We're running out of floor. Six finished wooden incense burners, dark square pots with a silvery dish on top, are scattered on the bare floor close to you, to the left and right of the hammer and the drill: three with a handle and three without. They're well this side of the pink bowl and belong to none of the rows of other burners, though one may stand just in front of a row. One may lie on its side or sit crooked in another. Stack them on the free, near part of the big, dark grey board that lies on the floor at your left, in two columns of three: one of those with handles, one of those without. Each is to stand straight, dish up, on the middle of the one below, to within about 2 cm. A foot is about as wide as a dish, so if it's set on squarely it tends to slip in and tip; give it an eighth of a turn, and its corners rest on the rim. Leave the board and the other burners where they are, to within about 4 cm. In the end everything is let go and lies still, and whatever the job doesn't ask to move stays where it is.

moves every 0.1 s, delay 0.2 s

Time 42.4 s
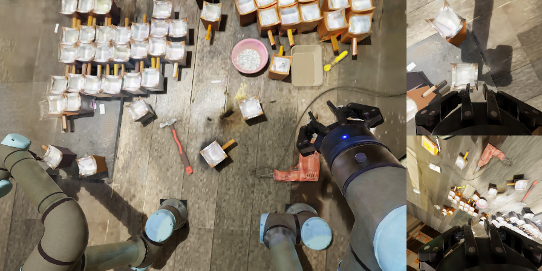C581 R543624274500582558415531457035 L273748243500600501449501414035

L503500503
L510499514499503500500
L522498529499507500500
L535497546499511500500
L549497558500515500500
L562496568500518500500
L576495573501521500500
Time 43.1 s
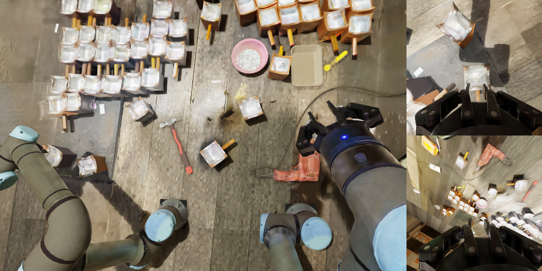C581 R543624274500582558415531457035 L284748257501600499439500420035

L590496575501524500500
L603497574501526500500
L615497569500529501500
L625498561500530501500
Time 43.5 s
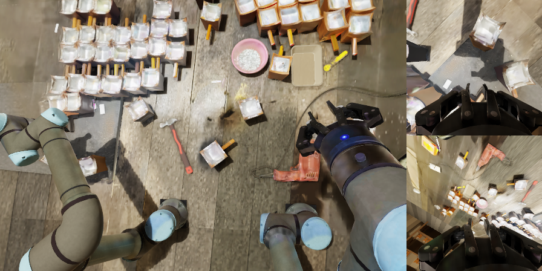C581 R543624274500582558415531457035 L315746283501600500419500441035

L633499550500531500500
L638500537500532500500
L640501524500533500500
L638502509500533500500
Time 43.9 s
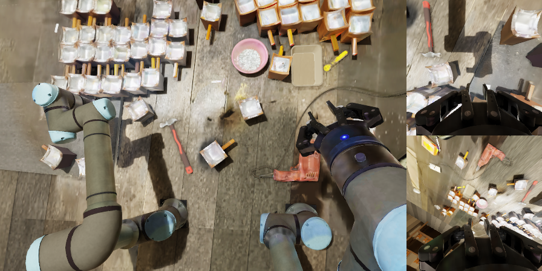C581 R543624274500582558415531457035 L369746303500600500402500481035

L634504496500533500500
L628505483500533500500
L620506472501532500500
L610506463501531500500
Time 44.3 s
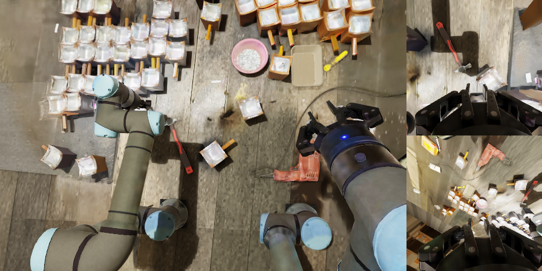C581 R543624274500582558415531457035 L412748302500600499402500518035

L599507457500530500500
L587508453500528500500
L574508452500526500500
L562508452500523499500
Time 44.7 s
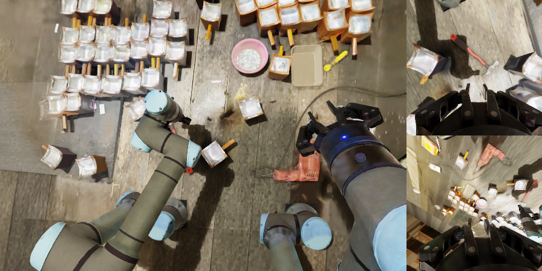C581 R543624274500582558415531457035 L450750287500600500415500553035

L551507456500521500500
L540507460500517500500
L531505467500514500500
L521504476500510500500
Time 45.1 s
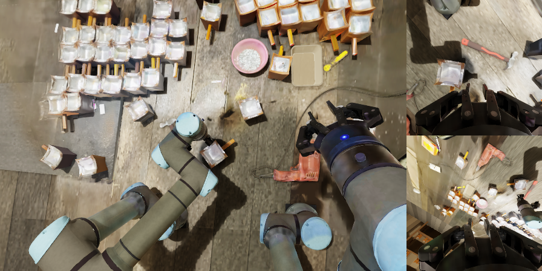C581 R543624274500582558415531457035 L470753270500600500433500574035

L513502485500507499500
L505501494501503500500
hold
hold
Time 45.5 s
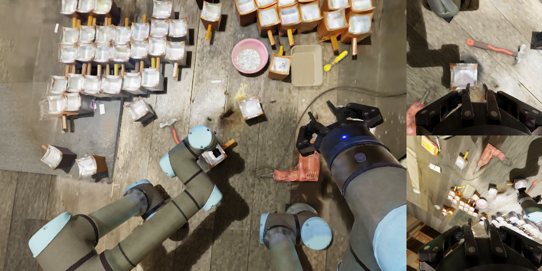C581 R543624274500582558415531457035 L475754264500600500440500580035

hold
hold
L497504497
L494507495
L492511494
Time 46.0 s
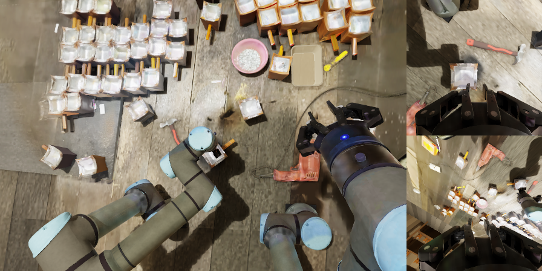C581 R543624274500582558415531457035 L475755264500600500440500580035

L493511495
L494512495
L494512496
L495512497500501500500
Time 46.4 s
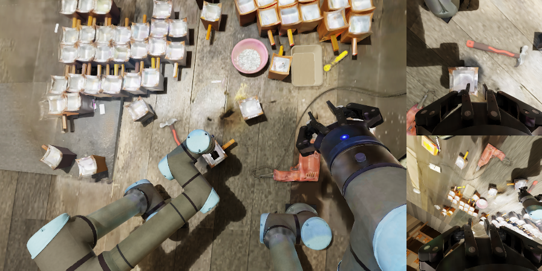C581 R543624274500582558415531457035 L472759262500600500440500580035

L496513497
L498514498
L499515499
L500515500
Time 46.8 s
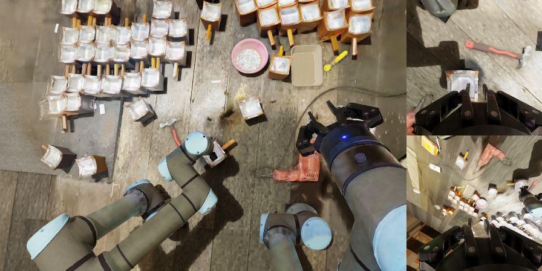C581 R543624274500582558415531457035 L471763260500600500441500581035

L500514500
L500512500
L500509500
L500505500500500500465
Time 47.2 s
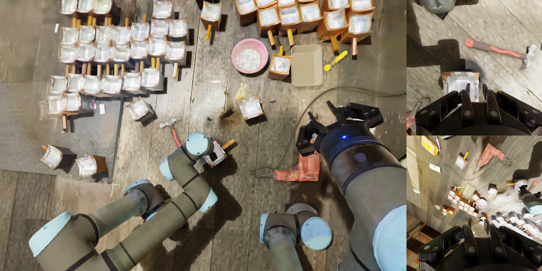C581 R543624274500582558415531457035 L471768260500600500441500581035

L500502500500500500465
L500501500499500500468
L500501500499500500485
L500501500500500500489
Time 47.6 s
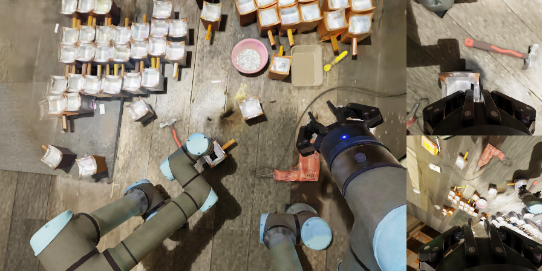C581 R543624274500582558415531457035 L471769260500600500441500581011

L499501500500500500489
L499500500500500500489
hold
hold
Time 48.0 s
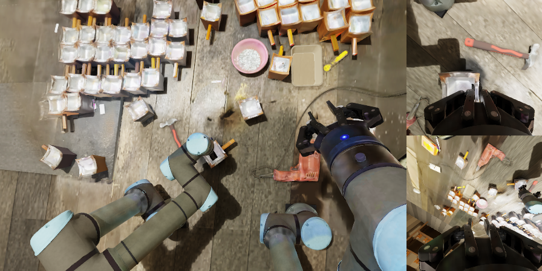C581 R543624274500582558415531457035 L471769260501600500441500581011

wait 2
L500495500
L500489500
L500483500
L500482501
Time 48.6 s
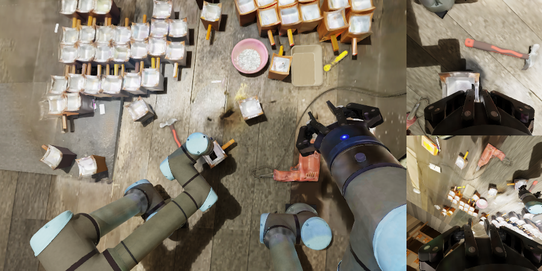C581 R543624274500582558415531457035 L471768260500600500441500581011

L500482501
L501483501
L501483501
L501483501
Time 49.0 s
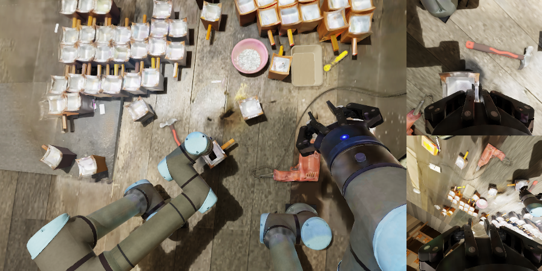C581 R543624274500582558415531457035 L470762260500600500441500581011

L500482500
L500482500
L500482501
L501483501
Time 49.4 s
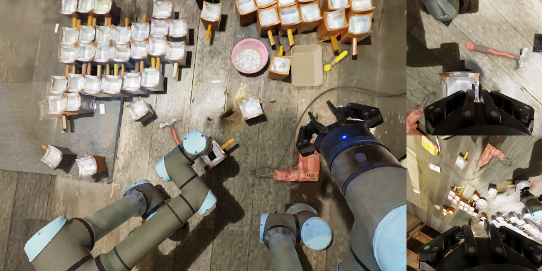C581 R543624274500582558415531457035 L470756260500600500441500581011

L501483501
L500483500
L500482501
L500482501
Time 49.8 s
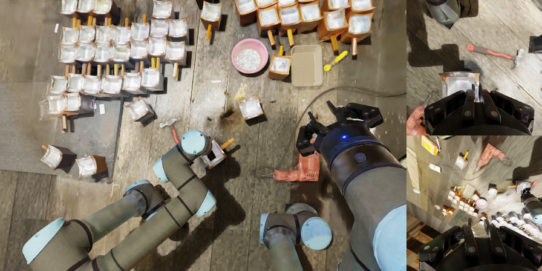C581 R543624274500582558415531457035 L471750260500600500441500581011

L501488501
L500495500
L500499500
hold
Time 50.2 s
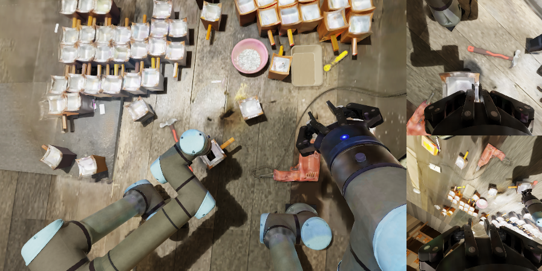C581 R543624274500582558415531457035 L471746260500600500441500581011

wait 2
L499499503
L495497508500498500490
L488494517500496500490
L480491526500493500490
L472488535500491500490
L463486541500489500490
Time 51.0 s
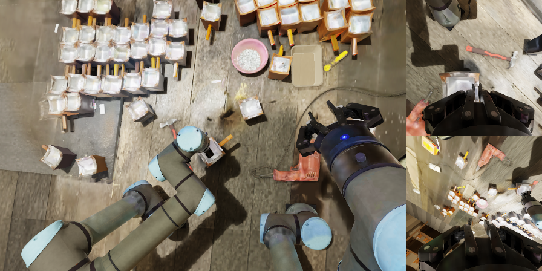C581 R543624274500582558415531457035 L467744265500600500438500578011

L452484546500487500490
L441483550499486500490
L430482551499484500490
L418482550499483500490
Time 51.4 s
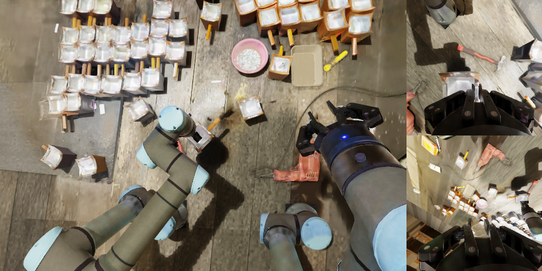C581 R543624274500582558415531457035 L451738281500600500426500567011

L405483546500482500490
L393484541500482499490
L382485533500481499490
L374485522500480499490
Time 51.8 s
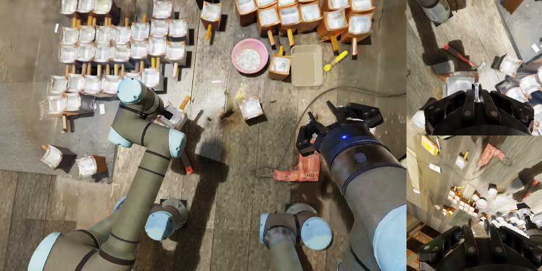C581 R543624274500582558415531457035 L419732299500600499413501550011

L367487510499480500490
L362489496499480500490
L360491482500480499490
L361492467500481499490
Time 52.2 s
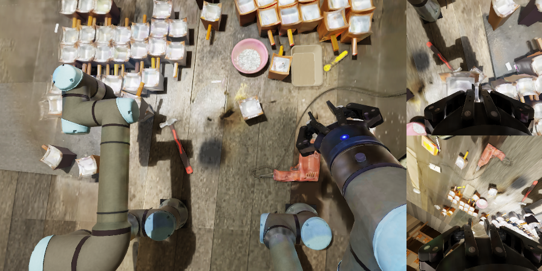C581 R543624274500582558415531457035 L372727305501600499404502526011

L367494455500482499490
L374496444500483500490
L384498435500483500490
L395498430500484499490
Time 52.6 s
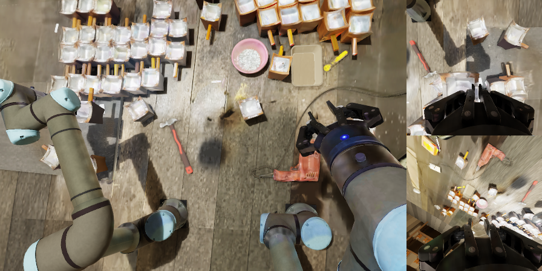C581 R543624274500582558415531457035 L322724291502600500400502503011

L408499429500486499490
L422500431500488499490
L437501436500490500490
L451502445500491500490
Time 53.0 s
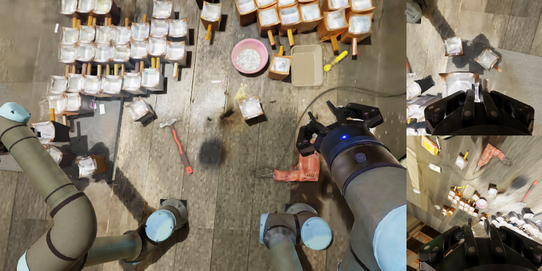C581 R543624274500582558415531457035 L287724266503600500401503485011

L465502458500493500490
L479501474500496500490
L491500489
L497501497
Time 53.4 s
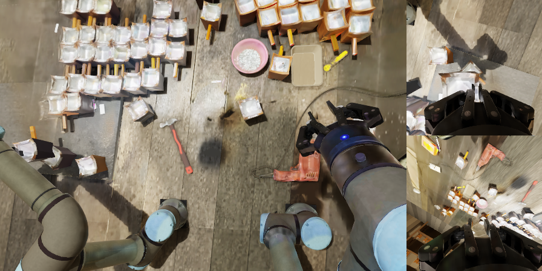C581 R543624274500582558415531457035 L273724250503600501403503475011

hold
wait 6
L501503496
L503507493
L504511490
